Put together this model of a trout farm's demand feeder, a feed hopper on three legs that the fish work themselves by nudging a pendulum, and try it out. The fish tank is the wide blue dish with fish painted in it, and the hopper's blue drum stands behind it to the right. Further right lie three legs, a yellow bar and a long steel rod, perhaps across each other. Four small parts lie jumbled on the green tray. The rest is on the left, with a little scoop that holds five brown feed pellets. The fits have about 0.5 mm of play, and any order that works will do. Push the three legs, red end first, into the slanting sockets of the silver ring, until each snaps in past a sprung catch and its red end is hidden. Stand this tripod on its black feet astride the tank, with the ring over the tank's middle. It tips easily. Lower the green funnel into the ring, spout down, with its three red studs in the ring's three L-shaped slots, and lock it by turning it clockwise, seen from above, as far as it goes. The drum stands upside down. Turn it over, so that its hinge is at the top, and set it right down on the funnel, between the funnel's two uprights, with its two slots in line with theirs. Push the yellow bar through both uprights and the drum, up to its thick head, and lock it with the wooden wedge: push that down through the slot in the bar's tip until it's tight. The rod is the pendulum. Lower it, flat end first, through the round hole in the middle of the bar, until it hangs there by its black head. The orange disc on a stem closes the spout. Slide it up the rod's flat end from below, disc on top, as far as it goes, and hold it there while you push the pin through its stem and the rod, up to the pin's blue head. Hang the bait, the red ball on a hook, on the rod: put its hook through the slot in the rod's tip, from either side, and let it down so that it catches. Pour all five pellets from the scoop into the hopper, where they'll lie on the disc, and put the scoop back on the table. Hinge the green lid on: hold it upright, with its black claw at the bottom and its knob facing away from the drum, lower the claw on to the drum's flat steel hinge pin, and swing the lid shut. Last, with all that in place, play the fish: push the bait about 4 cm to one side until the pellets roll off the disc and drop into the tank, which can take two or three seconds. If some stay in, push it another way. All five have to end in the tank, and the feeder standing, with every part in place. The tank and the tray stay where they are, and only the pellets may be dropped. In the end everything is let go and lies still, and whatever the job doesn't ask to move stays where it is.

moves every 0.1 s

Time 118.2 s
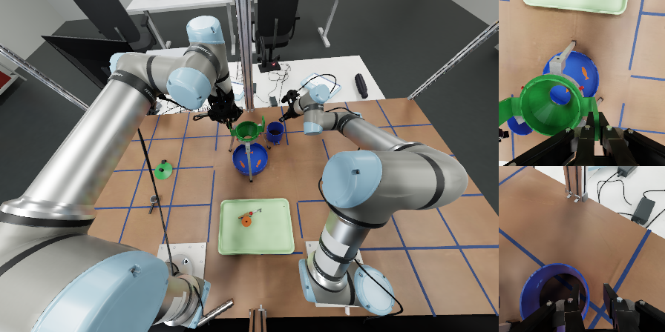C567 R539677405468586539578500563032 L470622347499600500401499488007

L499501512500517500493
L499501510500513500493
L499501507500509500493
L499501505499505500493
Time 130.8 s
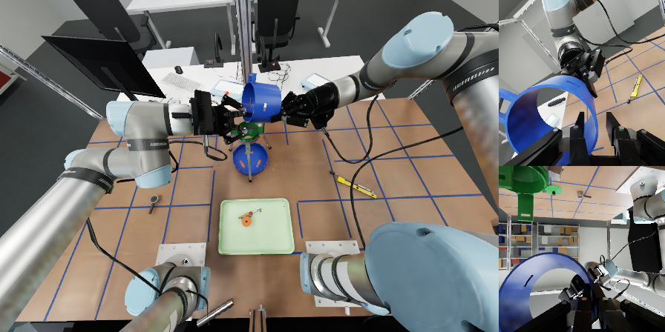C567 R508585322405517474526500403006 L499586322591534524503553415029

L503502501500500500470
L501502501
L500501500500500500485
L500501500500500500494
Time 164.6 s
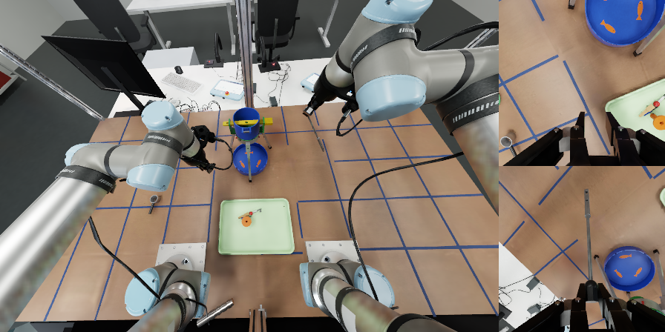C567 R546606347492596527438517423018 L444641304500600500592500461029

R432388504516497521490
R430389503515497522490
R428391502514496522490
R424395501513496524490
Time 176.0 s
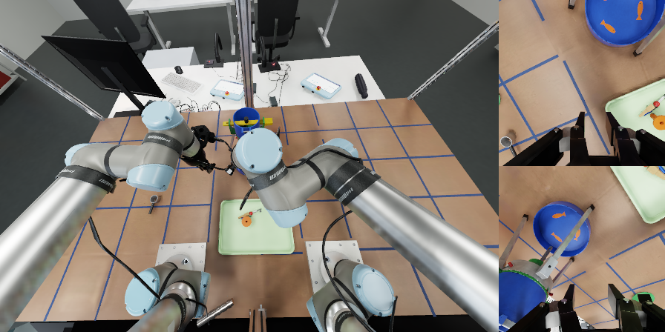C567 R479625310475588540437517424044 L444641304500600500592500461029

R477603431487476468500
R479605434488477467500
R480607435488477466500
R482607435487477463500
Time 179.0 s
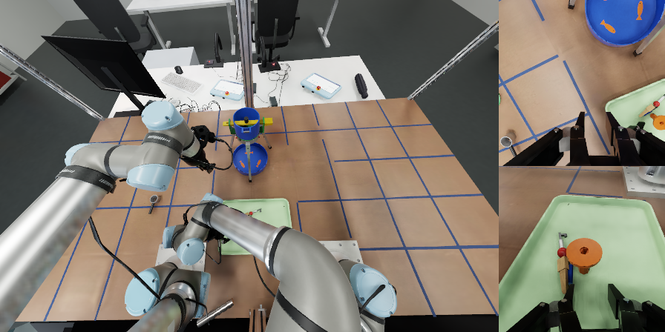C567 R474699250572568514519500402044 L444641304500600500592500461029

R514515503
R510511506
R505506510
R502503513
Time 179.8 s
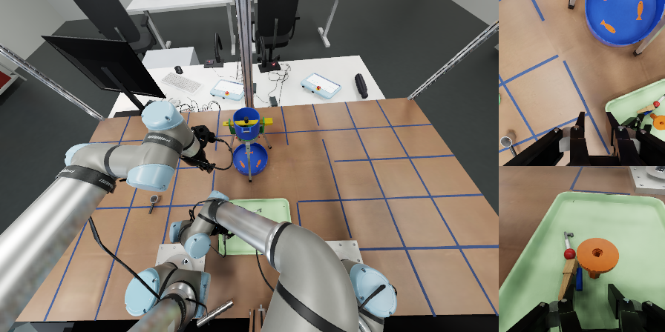C567 R477703255572568514519500402044 L444641304500600500592500461029

R500500518
R501500518
R501500516
R501500515
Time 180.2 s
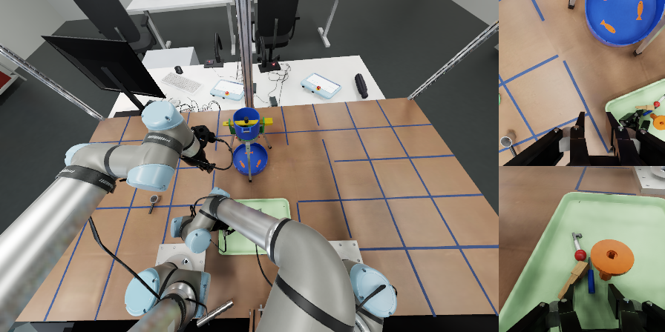C567 R477703259572568514519500402044 L444641304500600500592500461029

R500500509
R499499504
R498499498
R497499494
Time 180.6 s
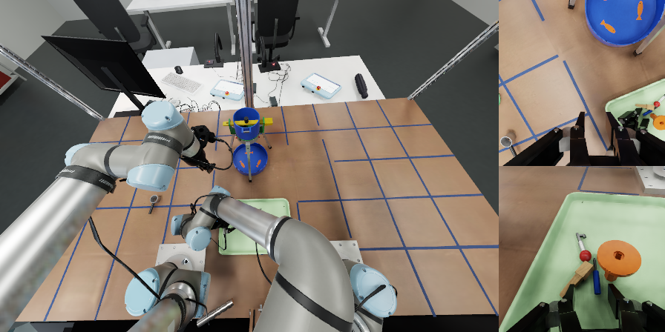C567 R477703261572568514519500402044 L444641304500600500592500461029

R497499493
R497499492
R498499494
R499500496
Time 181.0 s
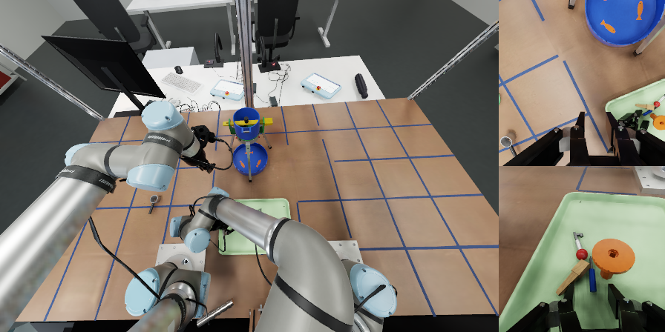C567 R476703259572568514519500402044 L444641304500600500592500461029

R499500498
hold
hold
hold
R500500499500499499474
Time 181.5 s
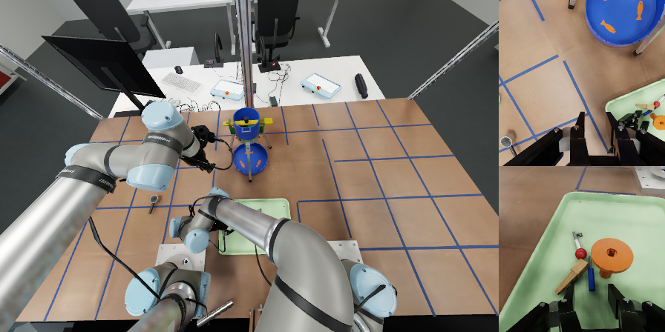C567 R476703259572568514519500402044 L444641304500600500592500461029

R500500499500499499474
R501500500500500500474
hold
R502500501500500500490
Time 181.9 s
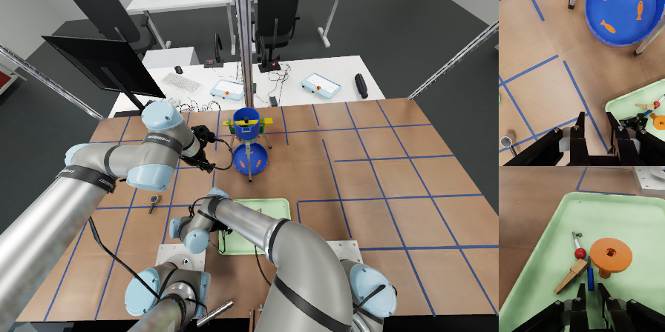C567 R476703258573567514520500402018 L444641304500600500592500461029

R503500501
R505500501
R506500501
R508500501
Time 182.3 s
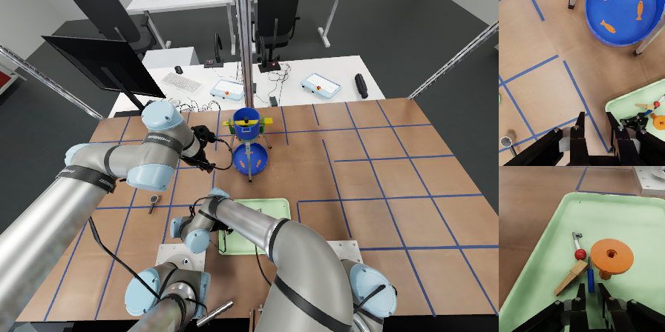C567 R477704259573567514520500402018 L444641304500600500592500461029

R509500501
R509500501
R508500501
R506500501
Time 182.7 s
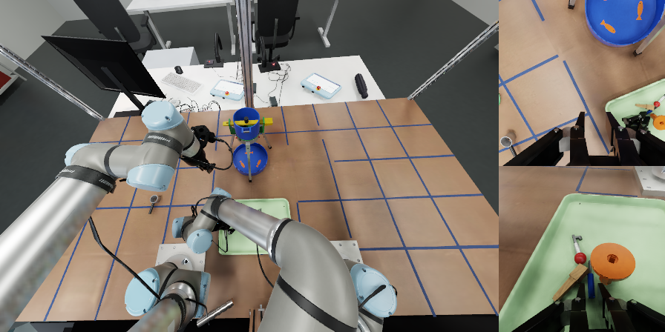C567 R478704259573567515520500402018 L444641304500600500592500461029

R504500501
R502500500500500500482
R502500500500500500483
R501500500500500500483
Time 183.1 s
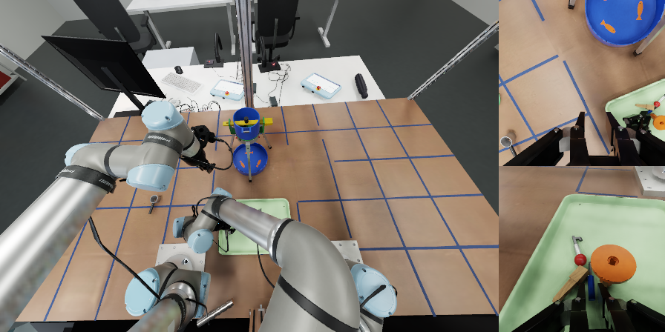C567 R479704259573567515520500402018 L444641304500600500592500461029

hold
R501497499500500500493
R501497499500501500493
R501497499500501500493
R500497499
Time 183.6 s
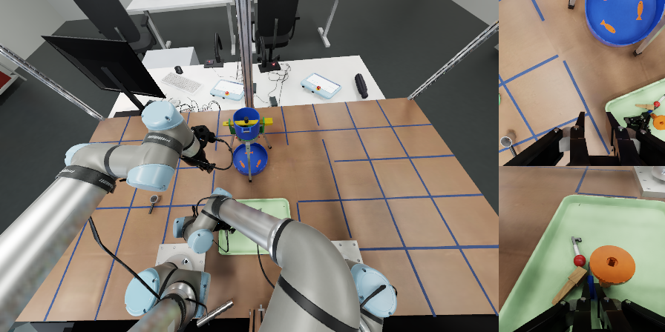C567 R480703259573567514520500402008 L444641304500600500592500461029

R500497499
R499497500
R499498500
hold
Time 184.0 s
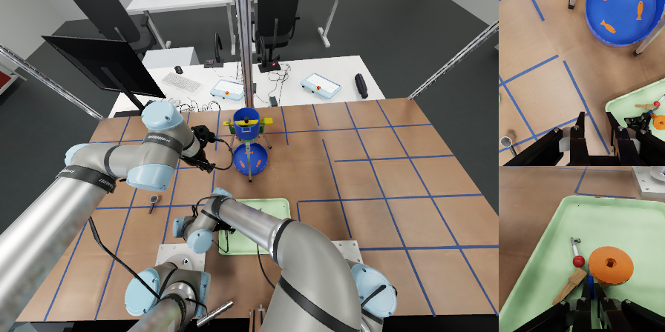C567 R480703259573567514519500402008 L444641304500600500592500461029

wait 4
R497499500
R495498499
R487494498
R480491496
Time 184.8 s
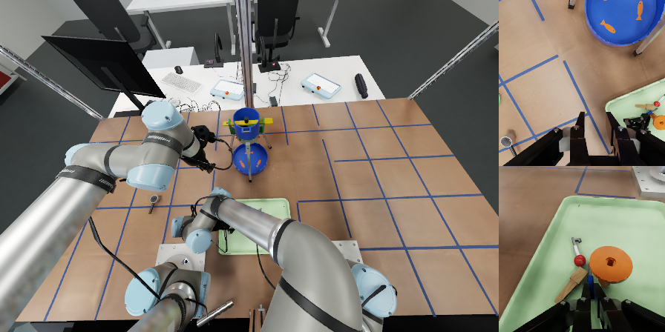C567 R478702259573567514519500402008 L444641304500600500592500461029

R473483494
R468477493
R472464498497496504493
R477454503495493508493
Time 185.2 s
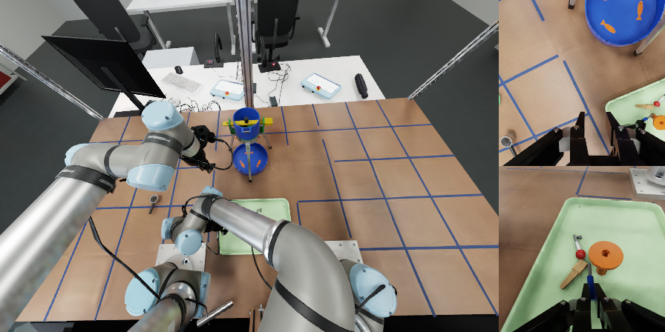C567 R472697258572568514519500402008 L444641304500600500592500461028

R494446518490484518493
R508439533487477528493
R528441551485466537493
R544444564484458543493
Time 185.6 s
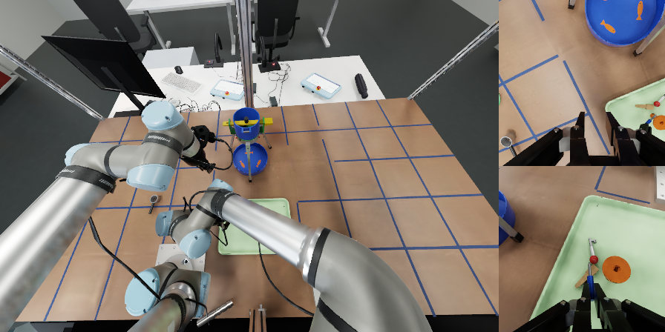C567 R471682265553583516536495407008 L444641304500600500592500461028

R557451574489450546493
R566456579494446547493
R574462584501442546493 L500506498499503496500
R580466588508440546493 L500512496498507493500
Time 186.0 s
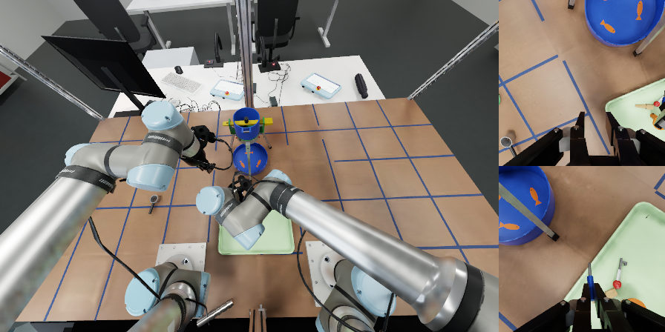C567 R484673282514597520567505426008 L444642304501600500592499460028

R586469592516438545493 L502529487497517484500
R591471595524437545493 L503543480497527475500
R596473598534437544493 L508561468499538465500
R601474600543437543493 L513574458502546456500
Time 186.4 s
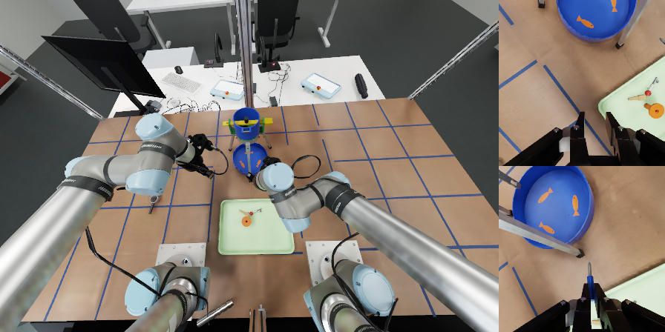C567 R499669299475594523584533457008 L445651300518598495580482443028

R599474600551440542493 L521581447507550450500
R598474599557443540493 L528585438512551446500
R578476591557451536493 L537582431519549443500
R559479582555460532493 L544581424525547440500
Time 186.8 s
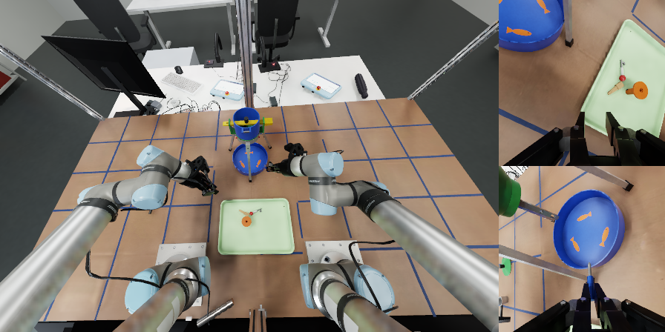C567 R513666317442576529579561500008 L451670287552584486539462416028

R528484569546470525493 L551575420530543438500
R499489554535481518493 L557570416535539436500
R476496536522490510493 L557559420535533440500
R461501524511495505493 L557549425535527443500
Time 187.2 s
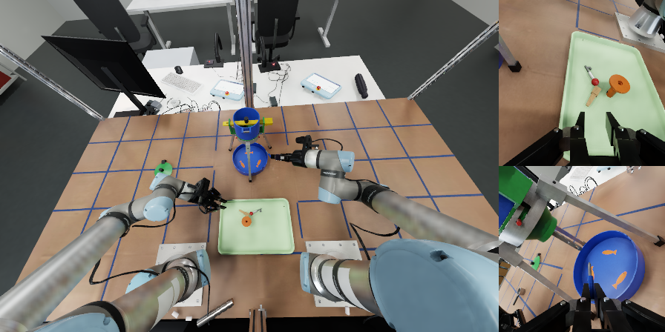C567 R516662332423553537564568536008 L460685271577560480497471404028

R460504515505497503493 L548536439530520454500
R464505509 L538525453524513464500
R474505506 L526514468517508475500
R482504503 L515507482510503485500
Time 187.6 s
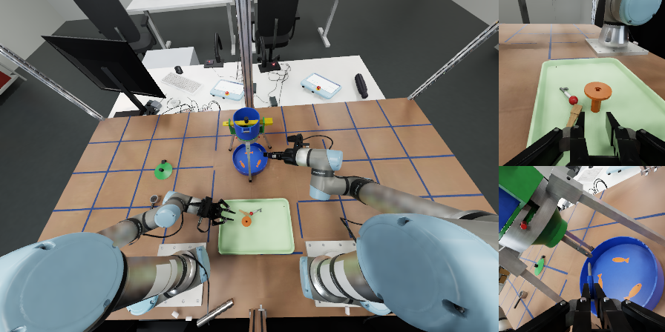C567 R507663334422550537562568539008 L470693259590538479479496402028

R489503502 L508503491505501492500
R494503501 L504501496502500496500
R497502500 L502501498
R498502500
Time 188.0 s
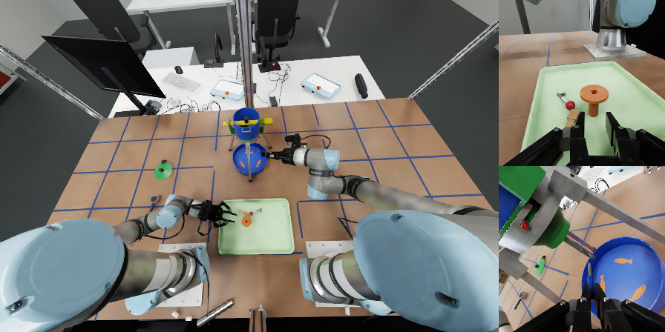C567 R505663335422550537562568539008 L471693258592534479478500402028

R499502500
R499502500
R500502500
hold
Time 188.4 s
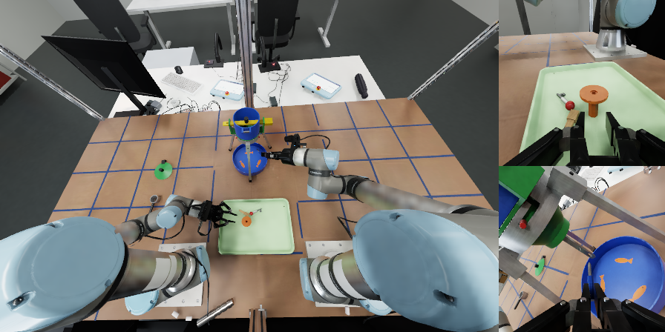C567 R505663335422550537562568539008 L472693258592534479478500402028

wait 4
L502500500
L503501499
L509504498500501500500
L514506497500502500500
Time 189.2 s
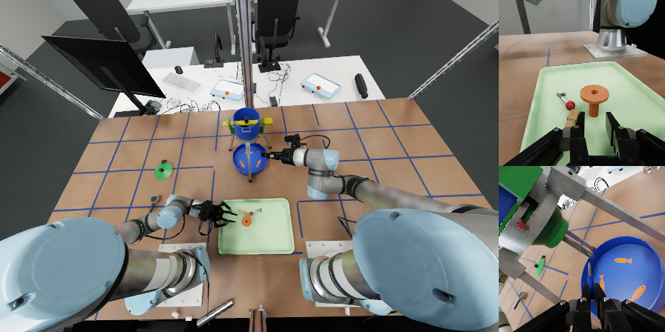C567 R505664335422550537562568539008 L472693258592534479478500402028

L520509495
L525511493
L528512492
L530512492
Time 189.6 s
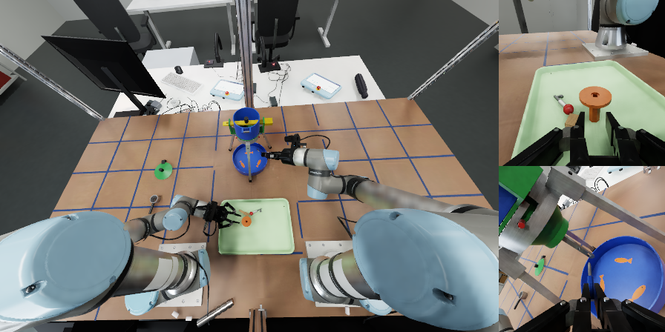C567 R505664335422550537562568539008 L477696257591534478477500403028

L528511492
L526509493
L522507494
L518506494
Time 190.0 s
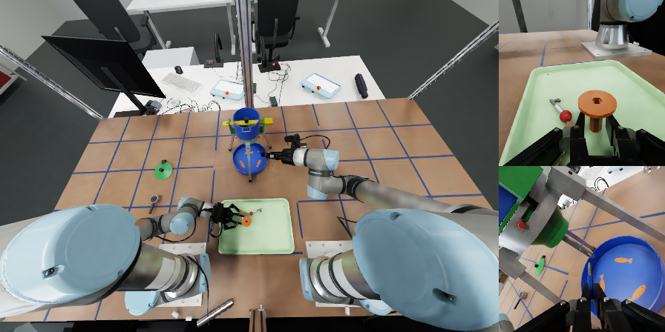C567 R505664335422550537562568539008 L484698255591534478477500403028

L513504496
L509503497
L505502498500501500471
L503501498500501500471
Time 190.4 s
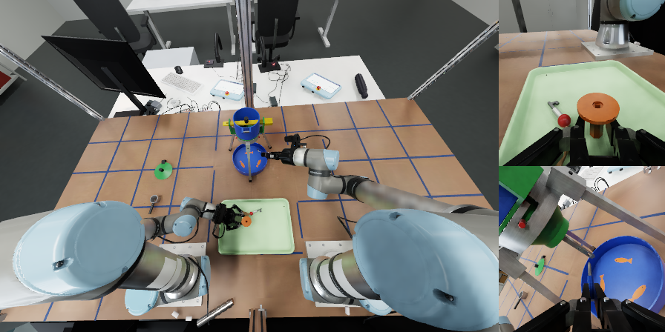C567 R505663335422550537562568539008 L486699255591534478476500403028

L502501498500501500471
hold
L500500500500500500481
L500500500500500500481
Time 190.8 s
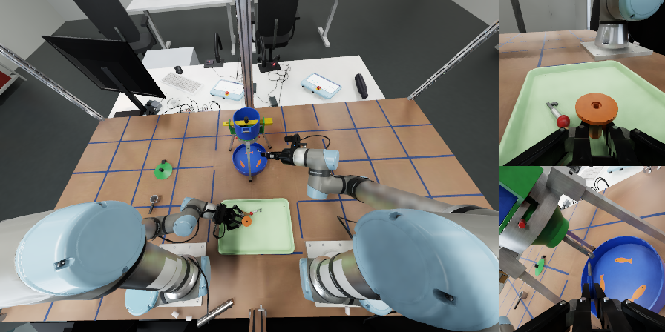C567 R505663335422550537562568539008 L487699254591534477476500403018

L500500500500500500481
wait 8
L499497500
L499493500
L499482505500498501490
L499471511501496502490
L497459528501491505490
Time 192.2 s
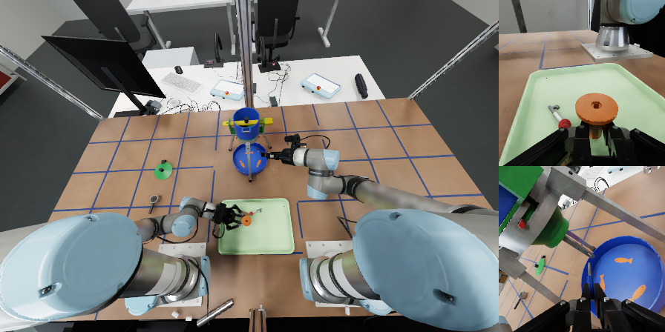C567 R505663335422550537562568539008 L486697255591534478476499403018

L496450545501485508490
L492447568501479510490
L488446586501474511490
L483453601501470509490
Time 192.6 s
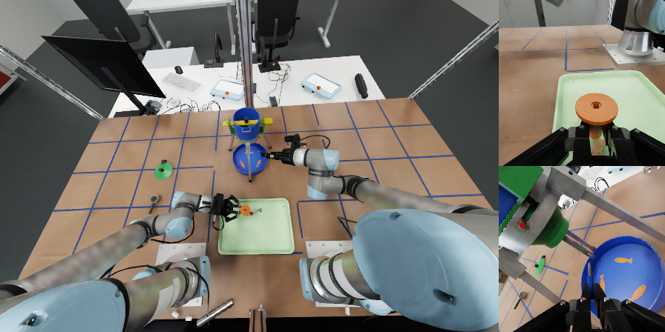C567 R505663335422550537562568539008 L485684270590542492492499400018

L480459610501468507490
L476470616502468503490
L474479619502468501490
L472492620503468497490
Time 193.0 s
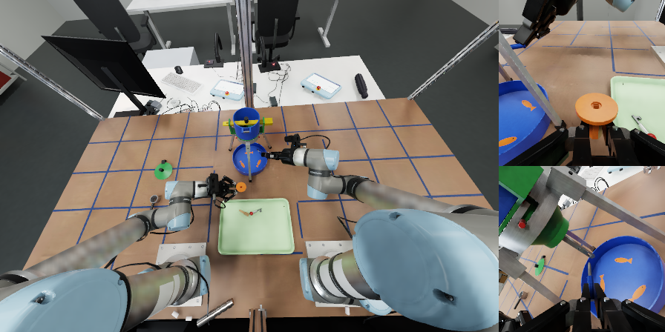C567 R505663335422550537562568539008 L479677297587546517519500402018

L471502620503468494490
L475513614503470492490
L479522608503472490490
L494525595503477490490
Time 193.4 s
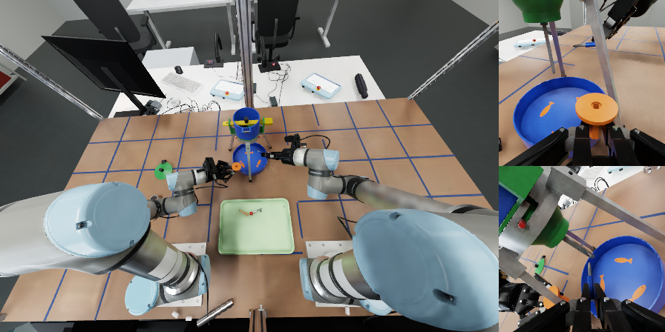C567 R505663335422550537562568539008 L472679325582541539543501410018

L509526581503482491490
L527522564502488493490
L541517551502493496490
L547512540501496497490
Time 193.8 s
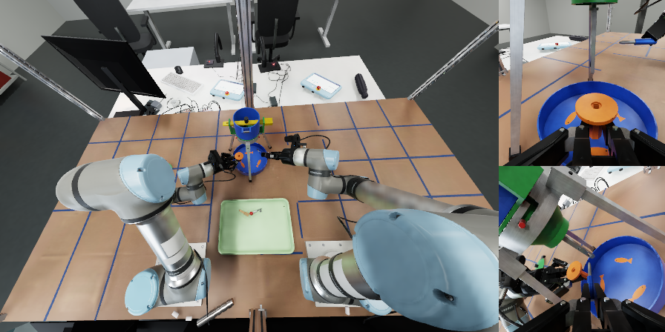C567 R505663335422550537562568539008 L477684343579536550553500415018

L548508533
L540505525
L533504519
L522502513
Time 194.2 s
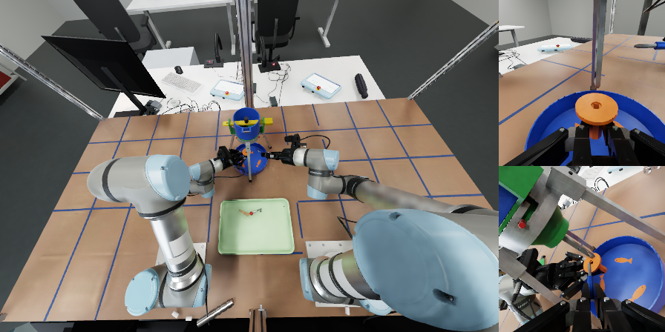C567 R505663335422550537562568539008 L486686350579535551554499416018

L515502508
L508501505
L505501502
L502500501
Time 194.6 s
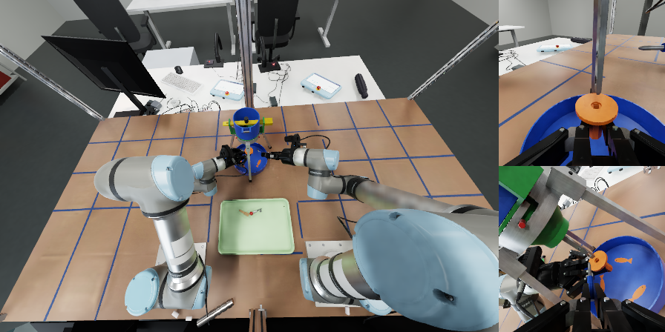C567 R505663335422550537562568539008 L489686351579535551554499416018

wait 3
L501499500
L501498500500499500490
L501496500500496500490
L501494501500494500490
L501491501500493500490
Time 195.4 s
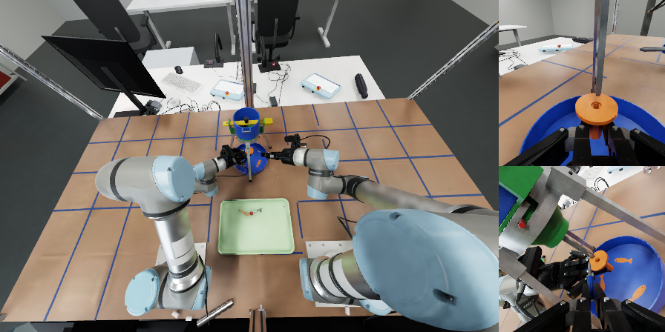C567 R505663335422550537562568539008 L489686351578535553556499417018

L501489501500493500490
L501488500501494500490
L501488500501495500490
L500488500501497500490
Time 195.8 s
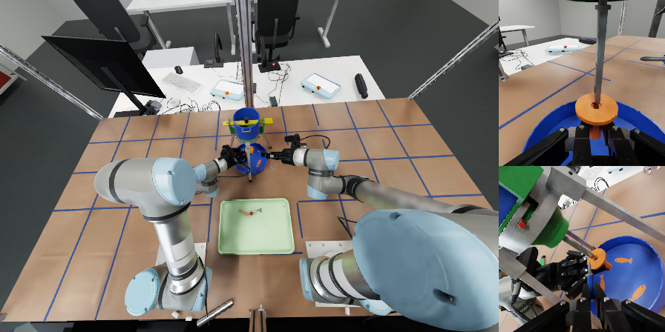C567 R505663335422550537562568539008 L490683352575535557561499421018

L500488500
L500488500
L500488499
L500490499
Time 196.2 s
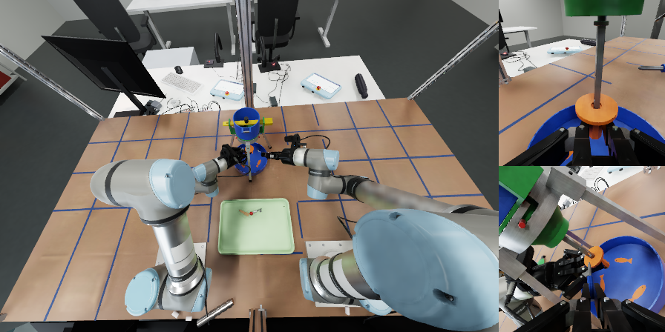C567 R505663335422550537562568539008 L490681352574534558562500421018

L500491499
L500493500
L500495500
L500496500
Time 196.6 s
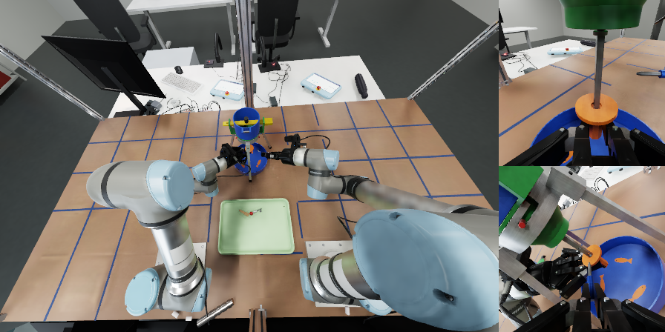C567 R505663335422550537562568539008 L490679352574534558562500421018

L500497500
L500498499
hold
hold
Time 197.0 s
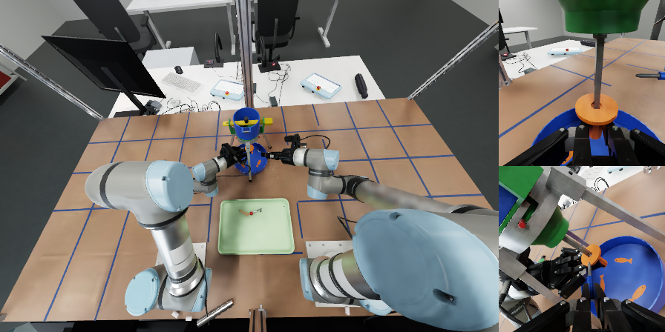C567 R505663335422550537562568539008 L490679351574534558562500421018

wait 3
L500499500
L500497501
L499492501500501500490
L499487500
L499481500500502501490
L498477500500503501490
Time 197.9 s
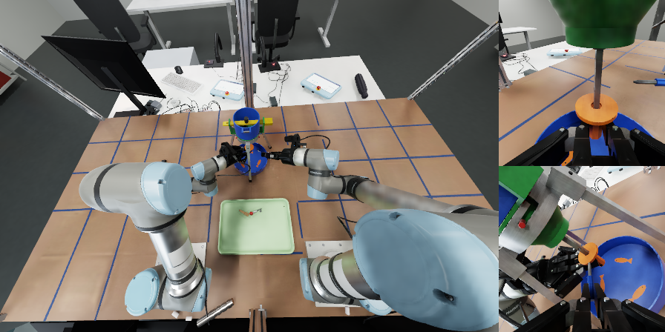C567 R505663335422550537562568539008 L490677351574535557561500421018

L498474500500503501490
L498472500500504501490
L498471500500504501490
L498471500500504501490
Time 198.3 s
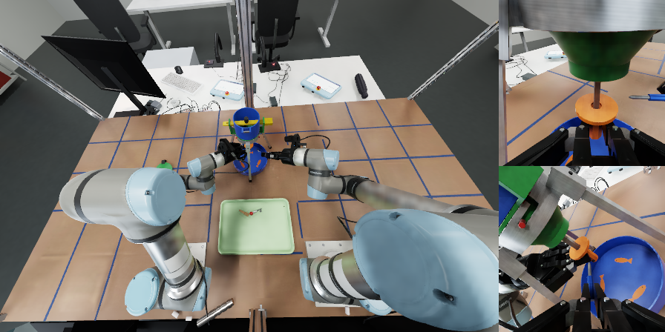C567 R505663335422550537562568539008 L490669351576535555559500419018

L498472500500503501490
L498474500
L499477500
L499480500500502500490
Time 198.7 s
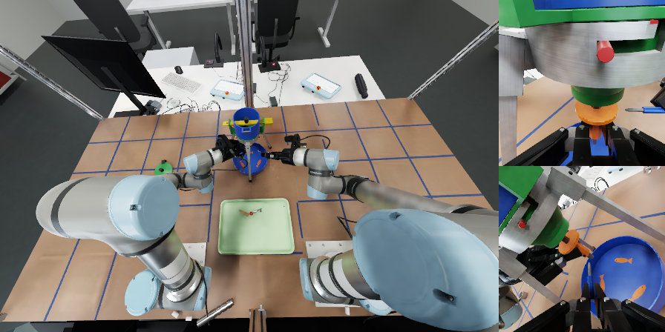C567 R505663335422550537562568539008 L489663351577536553557500418018

L499484500
L499487500
L499490501
L500493501
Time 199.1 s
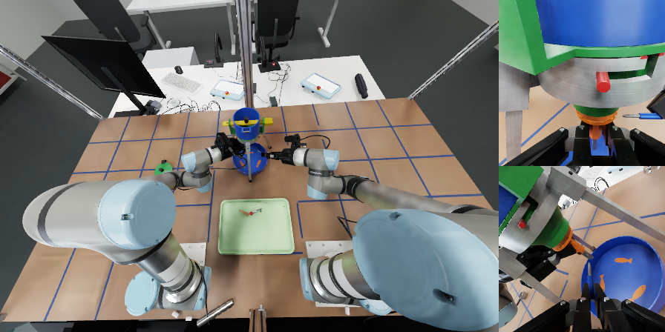C567 R505663335422550537562568539008 L489660351577536552556500417018

L500495501
L500497501
L500498501
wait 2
R498500500
R496500501
R491500502
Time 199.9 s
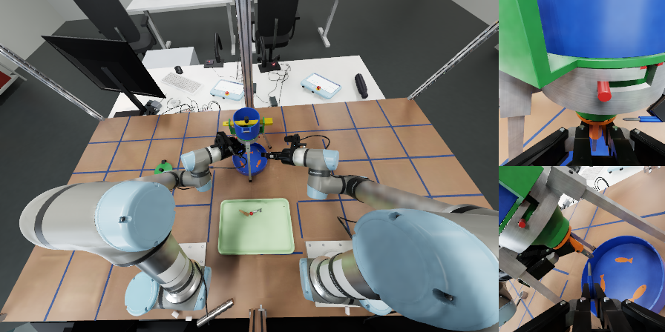C567 R505664335422550537562568539008 L489659351577536552556500417018

R487500503
R482500504
R478500505500499500493
R479499505
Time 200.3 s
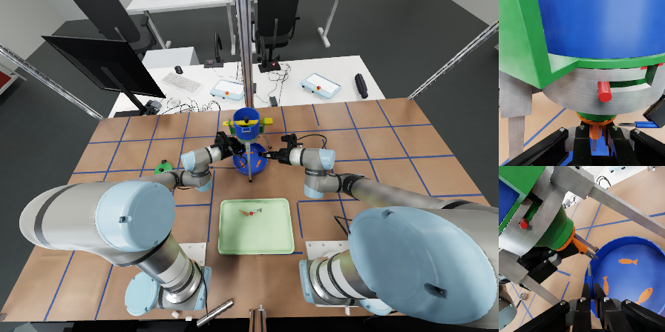C567 R501664335421550536562568539008 L489659351577536552556500417018

R480499505
R485499504
R490500503
R494500502
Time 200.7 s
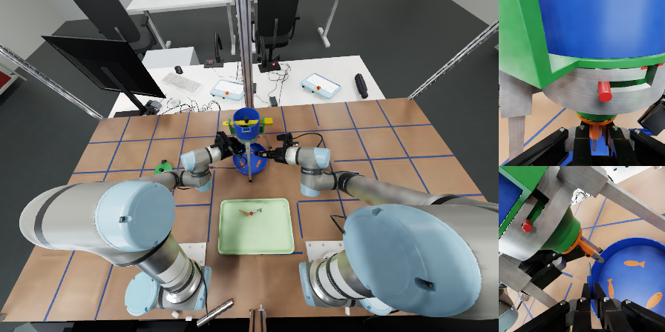C567 R497663336421550536561568539008 L489659351577536552556500417018

R497500501
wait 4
R500500501
R500500502
R499499503
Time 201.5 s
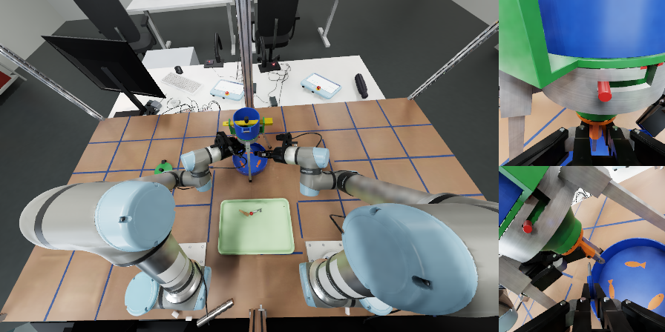C567 R496663337421550536561568540008 L489659351577536552556500417018

R498499504
R497499506
R496499507
R496500508
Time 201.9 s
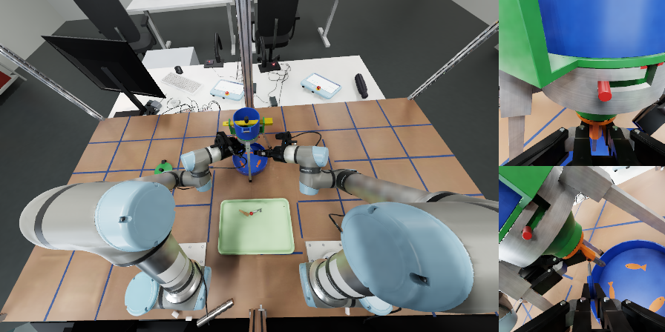C567 R496663338421550536561568540008 L489659351577536552556500417018

R495500508
R495500508
R495500508
R496500507
